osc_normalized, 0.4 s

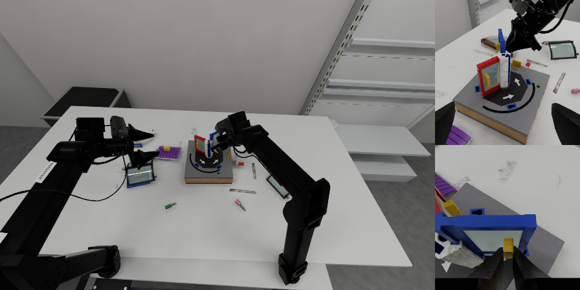R 456 -56 151, 55 41 -73, 60 -80 0, 8. L 330 184 263, 47 -80 -38, -86 -51 1, 87. Camera -59 -33 739, 64 -1 -77, 2 -100 3

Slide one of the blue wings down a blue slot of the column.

[0.005, -0.008, -0.066, 0.000, 0.000, 0.000, 1.00, 0.000, 0.000, 0.000, 0.000, 0.000, 0.000, -1.00]
